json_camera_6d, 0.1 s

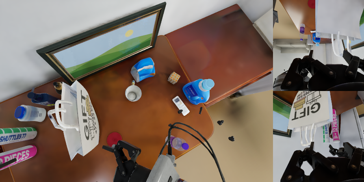R -100 197 387, -84 -8 53, -26 93 -26, 88. L -305 227 387, 67 -24 70, -46 -88 13, 88. Camera 904, 12 -21 -97
{"right": {"position": [-0.100, 0.197, 0.387], "rotation": [0.475, 0.356, 0.804, -0.258, 0.931, -0.260], "gripper": 0.088}, "left": {"position": [-0.305, 0.227, 0.387], "rotation": [-0.588, 0.411, 0.697, -0.458, -0.879, 0.132], "gripper": 0.088}}

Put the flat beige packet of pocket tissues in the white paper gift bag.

{"done": true}
